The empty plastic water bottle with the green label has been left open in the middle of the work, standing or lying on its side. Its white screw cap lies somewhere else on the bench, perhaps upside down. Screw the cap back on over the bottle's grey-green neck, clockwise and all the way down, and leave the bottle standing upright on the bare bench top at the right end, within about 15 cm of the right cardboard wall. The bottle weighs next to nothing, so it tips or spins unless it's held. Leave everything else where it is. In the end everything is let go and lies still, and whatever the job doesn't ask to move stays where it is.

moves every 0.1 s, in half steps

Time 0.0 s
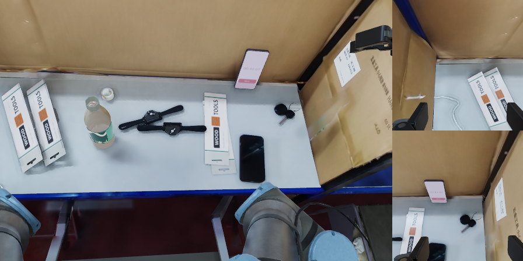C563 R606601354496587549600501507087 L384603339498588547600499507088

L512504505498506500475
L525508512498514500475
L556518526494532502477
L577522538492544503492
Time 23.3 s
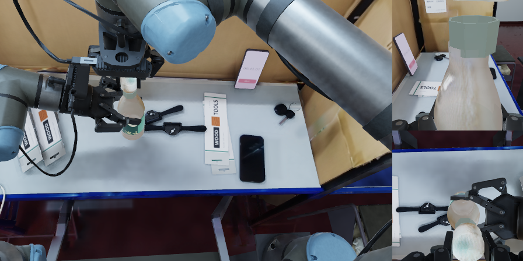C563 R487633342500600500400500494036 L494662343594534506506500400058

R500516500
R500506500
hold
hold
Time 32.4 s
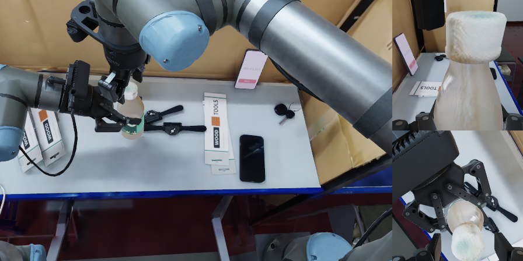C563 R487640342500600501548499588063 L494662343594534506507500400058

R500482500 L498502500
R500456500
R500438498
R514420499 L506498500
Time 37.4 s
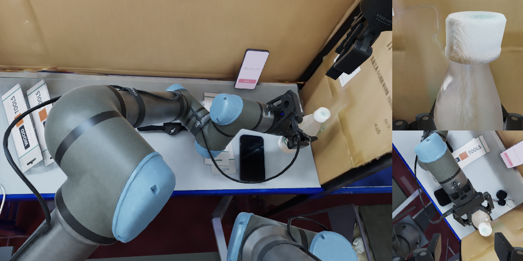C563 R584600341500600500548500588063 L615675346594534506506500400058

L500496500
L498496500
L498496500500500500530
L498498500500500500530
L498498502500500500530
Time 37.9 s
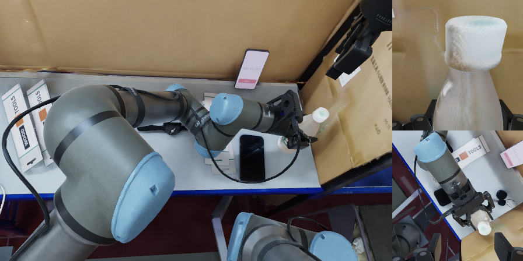C563 R584600341500600500548500588063 L615675346594534506506500400071

L498500502500500500522
L492498501500500500510
L488498499
L472492498
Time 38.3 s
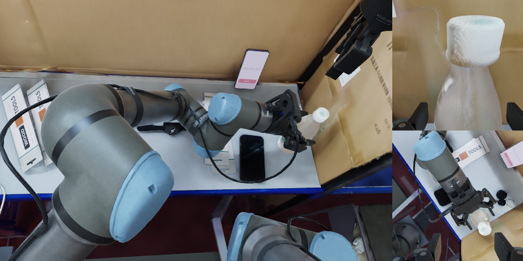C563 R584600341500600500548500588063 L614675346594534506506500400087

L462490499
L442482498
L434476497
L422462496
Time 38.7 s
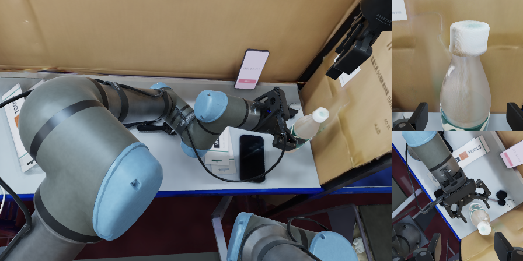C563 R584600341500600500548500588063 L604672345594534506506500400087

L420452496
L424446496
L434446497
L454460498
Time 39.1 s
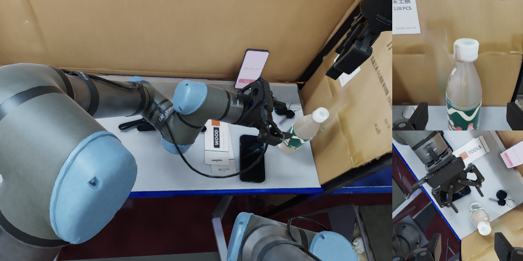C563 R584600341500600500548500588063 L591662345594534506506500400087

L466472499
L484488499
L492494501
hold
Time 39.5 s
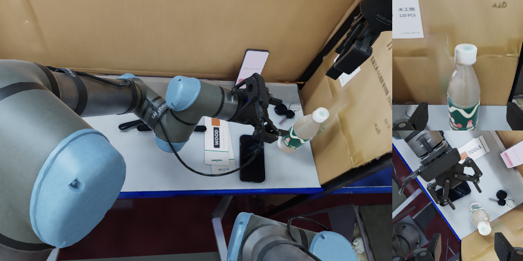C563 R584600341500600500548500588063 L588660345594534506506500400087

hold
hold
hold
hold
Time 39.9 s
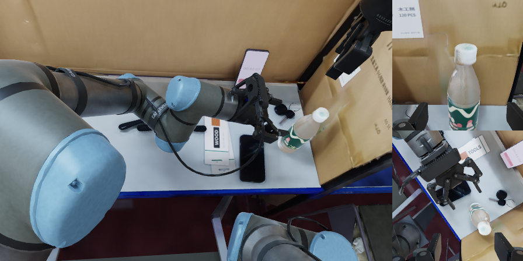C563 R584600341500600500548500588063 L588660345594534506506500400087

hold
hold
hold
hold
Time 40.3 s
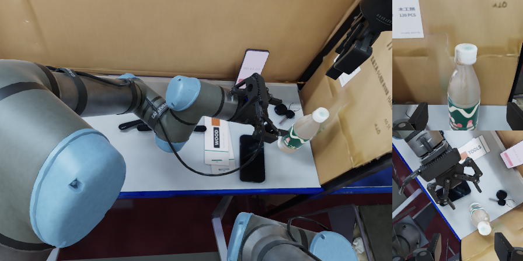C563 R584600341500600500548500588063 L588660345594534506506500400087

hold
hold
hold
hold
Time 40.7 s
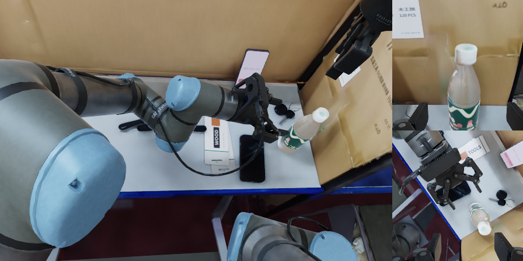C563 R584600341500600500548500588063 L588660345594534506506500400087

done
